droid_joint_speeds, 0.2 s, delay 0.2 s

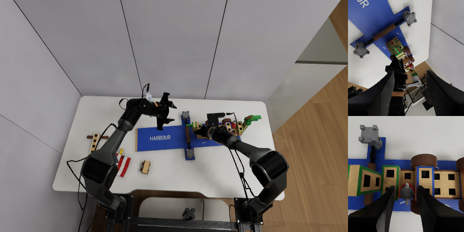R joints 33 103 -58 -36 24 57, 377 -122 112, 51 9 -86, 11 -99 -4, 33. L joints -20 99 -88 -29 56 -83, 375 60 287, 31 -56 -77, 87 -17 47, 49. Camera -82 42 1089, 48 1 -88, 2 -100 0

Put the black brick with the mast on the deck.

[0.09, -0.29, 0.03, 0.24, 0.26, -0.21, 0.66, -0.03, -0.01, 0.14, 0.12, 0.02, 0.60, 0.12]
